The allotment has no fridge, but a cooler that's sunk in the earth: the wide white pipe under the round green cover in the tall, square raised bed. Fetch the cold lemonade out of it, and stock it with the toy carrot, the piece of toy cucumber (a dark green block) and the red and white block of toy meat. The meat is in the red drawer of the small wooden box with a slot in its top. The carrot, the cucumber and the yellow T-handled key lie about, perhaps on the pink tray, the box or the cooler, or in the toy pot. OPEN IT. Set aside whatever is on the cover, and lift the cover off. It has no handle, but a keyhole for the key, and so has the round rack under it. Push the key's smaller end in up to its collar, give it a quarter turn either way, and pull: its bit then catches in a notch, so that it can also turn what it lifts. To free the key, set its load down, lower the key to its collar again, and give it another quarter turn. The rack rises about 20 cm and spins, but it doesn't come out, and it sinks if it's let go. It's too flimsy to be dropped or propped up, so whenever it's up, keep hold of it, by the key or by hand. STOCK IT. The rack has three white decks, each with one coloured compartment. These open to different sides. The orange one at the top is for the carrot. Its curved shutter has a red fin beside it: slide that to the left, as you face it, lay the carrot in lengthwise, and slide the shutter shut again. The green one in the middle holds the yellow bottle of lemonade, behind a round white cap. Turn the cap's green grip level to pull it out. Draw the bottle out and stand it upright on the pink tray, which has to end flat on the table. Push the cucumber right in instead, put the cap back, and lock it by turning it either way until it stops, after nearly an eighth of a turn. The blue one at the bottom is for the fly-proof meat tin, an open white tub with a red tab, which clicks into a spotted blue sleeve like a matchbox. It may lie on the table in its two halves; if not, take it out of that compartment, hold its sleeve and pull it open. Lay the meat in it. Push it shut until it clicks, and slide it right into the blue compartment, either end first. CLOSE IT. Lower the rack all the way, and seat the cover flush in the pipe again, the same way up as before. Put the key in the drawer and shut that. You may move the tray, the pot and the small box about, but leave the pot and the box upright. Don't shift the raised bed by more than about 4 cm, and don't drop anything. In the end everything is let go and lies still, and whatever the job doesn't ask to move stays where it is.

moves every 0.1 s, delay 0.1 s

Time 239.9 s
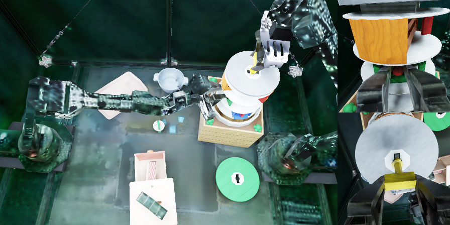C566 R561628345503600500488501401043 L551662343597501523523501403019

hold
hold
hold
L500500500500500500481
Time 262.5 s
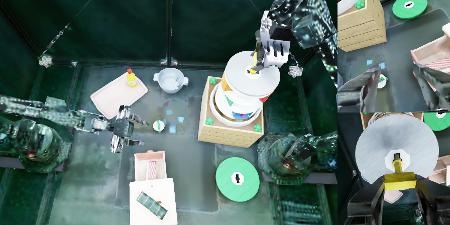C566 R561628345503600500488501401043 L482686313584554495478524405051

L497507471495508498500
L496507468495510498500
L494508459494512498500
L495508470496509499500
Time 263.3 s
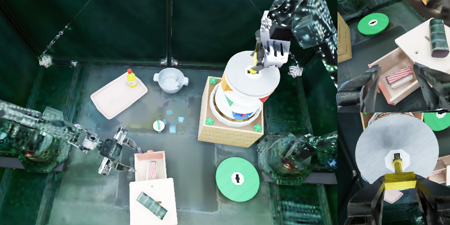C566 R561628345503600500488501401043 L477688290583546468458512410051

L494510476496507501500
L494510478496507502500
L494510476496507502500
L495510479497506502500
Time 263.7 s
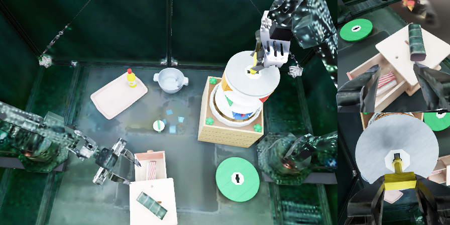C566 R561628345503600500488501401043 L474688281579543457450507414051

L496509483497505501500
L497508488498504502500
L498508491498503502500
L498508491499503502500
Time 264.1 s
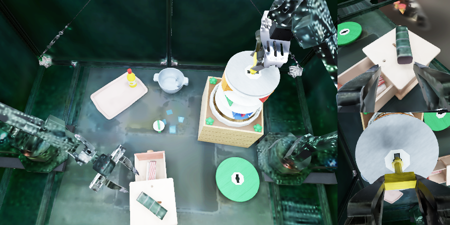C566 R561628345503600500488501401043 L472689275577542451445503417051

L498507491499503501500
L498507491499503501500
L498508491499503502500
L499507493
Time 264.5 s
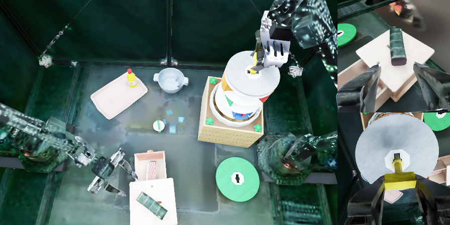C566 R561628345503600500488501401043 L471690272575541448442502418051

L500507496
L500507498
L501507500
L501505500
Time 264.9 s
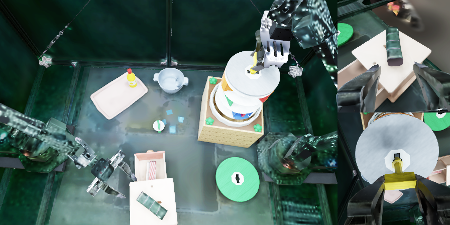C566 R561628345503600500488501401043 L471690271574541447441501419051

L502506500
L501506501
L501504499
hold
hold
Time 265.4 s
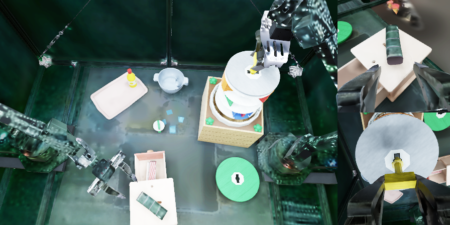C566 R561628345503600500488501401043 L471691271573542447441500419051

hold
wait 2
L504500499
L507502496
L514506493
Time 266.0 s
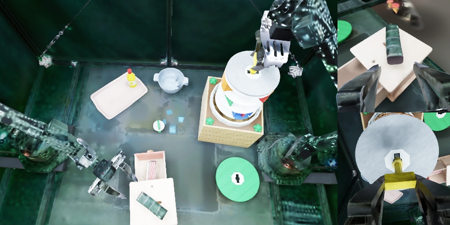C566 R561628345503600500488501401043 L471692271573543447441500419051

L518508491500500501500
L514506492
L512505492
L511505494
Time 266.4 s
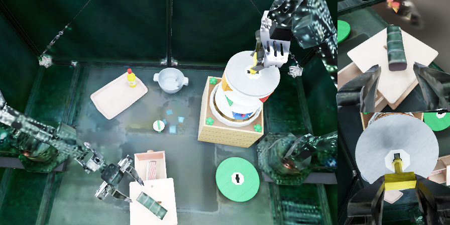C566 R561628345503600500488501401043 L476695268573544447441500419051

L510505493
L508501495
L506501495
L507500495
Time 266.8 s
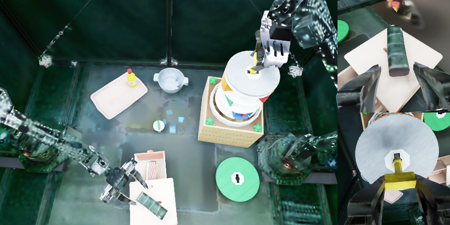C566 R561628345503600500488501401043 L479697266573544447441500419051

L507501495
L505500496
L504500496
L504499496
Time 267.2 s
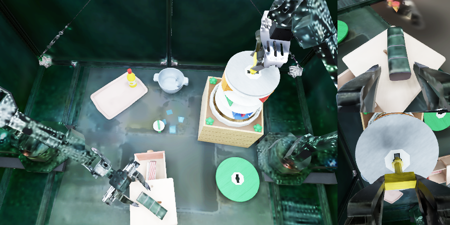C566 R561628345503600500488501401043 L481698265573544447441500419051

L503499498
L502498499
L501498499
L501498499
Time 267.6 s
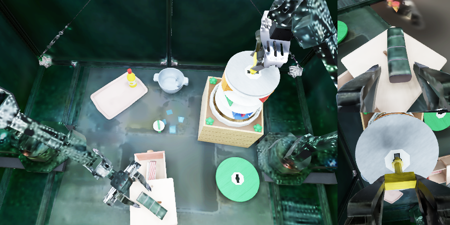C566 R561628345503600500488501401043 L482698264573544447441500419051

L501498499
L501498499
L500499500501500500460
L500499499501500500460
L500499500501500500462
L500499500500500500468
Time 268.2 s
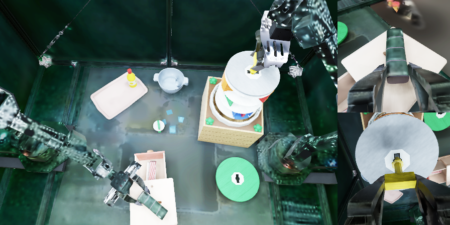C566 R561628345503600500488501401043 L482698264573544447441500419032

L500499500500500500468
L499499501500500500468
hold
hold
hold
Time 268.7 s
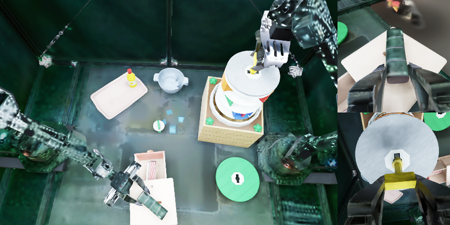C566 R561628345503600500488501401043 L482698264573544447441501419032

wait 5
L500496499
L500492500
L502479501
L504469501500499500490
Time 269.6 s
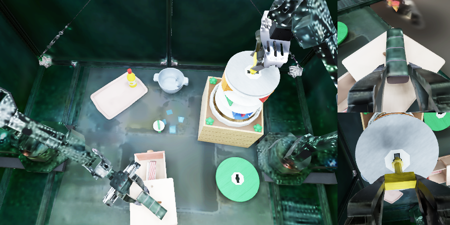C566 R561628345503600500488501401043 L481696264572545447441500419032

L514468510501495500490
L523472520502492500490
L530479528502489500490
L532484533503487500490
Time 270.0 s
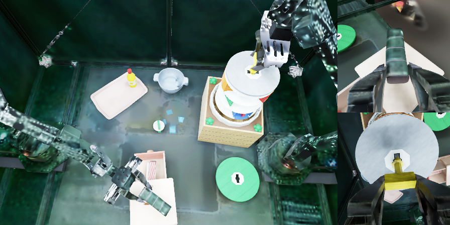C566 R561628345503600500488501401043 L486687267575546452446499416032

L531488533503487500490
L530488534502486501490
L529491534501486501490
L529491536501486501490
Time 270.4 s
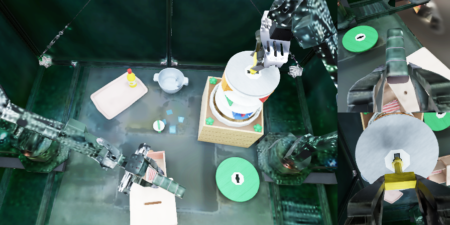C566 R561628345503600500488501401042 L496682277581547465460501408032

L527491537501486501490
L526490538501486500490
L525489538501486500490
L524488538500486500490
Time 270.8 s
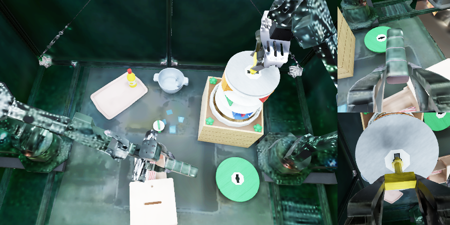C566 R561628345503600500488501401042 L504678289585548479475502403032

L522488540501485499490
L520488539501485499490
L519487541502486498490
L518485541503486498490
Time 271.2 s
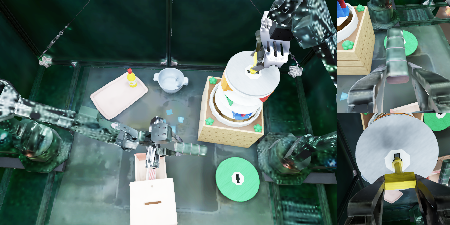C566 R561628345503600500488501401042 L511674301588548494493500400032

L517486541502486498490
L515485543501486498490
L514485542501486498490
L512485541501486498490
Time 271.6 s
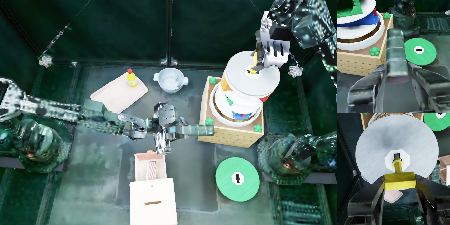C566 R561628345503600500488501401042 L517669314589545508509501400032

L508489529501490498490
L507491524501492499490
L506493522501493499490
L506491523501493498490
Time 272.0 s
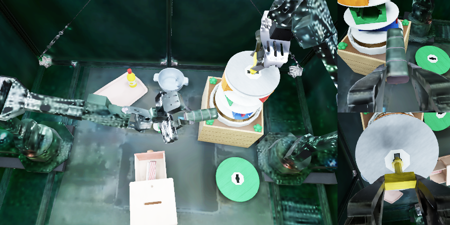C566 R561628345503600500488501401042 L519665323588544519521501402032

L505494520501494499490
L504495517501495499490
L504494514501496499490
L504495511501497499490
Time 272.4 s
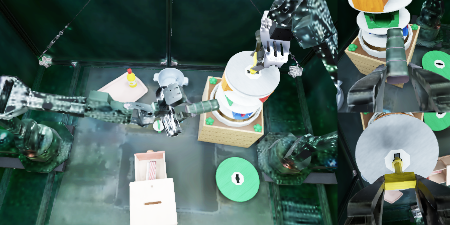C566 R561628345503600500488501401042 L520664328587543524526501404032

L503496512501497500490
L503496512500496500490
L503496513501496499490
L503496512501497499490
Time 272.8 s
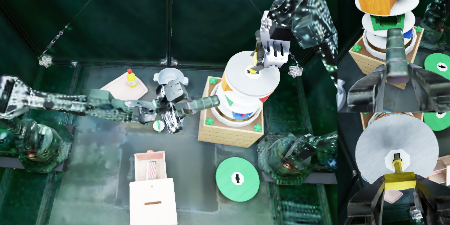C566 R561628345503600500488501401042 L521662330586542527530500404032

L503497508
L502499508
L502498506
L502498505
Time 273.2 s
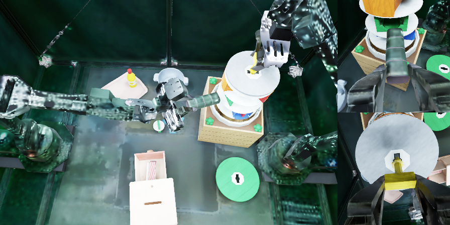C566 R561628345503600500488501401042 L521662332586542528531500405032

L502498505
L502499505
L502498504
L501499502
hold
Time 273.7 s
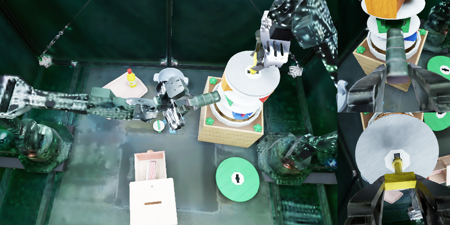C566 R561628345503600500488501401042 L522662333586542529532500405032

hold
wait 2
L501500500
L503501501
L506501504501500501490
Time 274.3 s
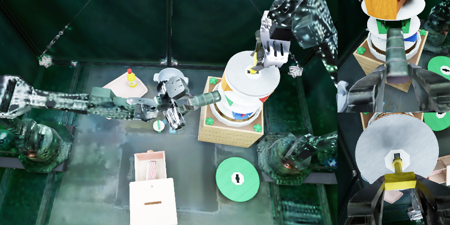C566 R561628345503600500488501401042 L522662333586542529531500405032

L507501506
L508501504
L509501505
L506501504
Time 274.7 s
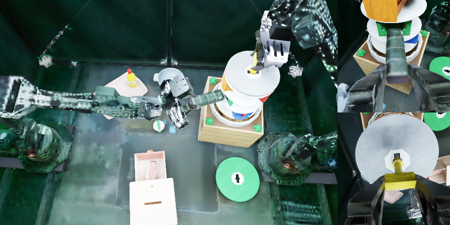C566 R561628345503600500488501401042 L525662334586542529531502405032

L506500503
L507500502
L505499501
L503500502
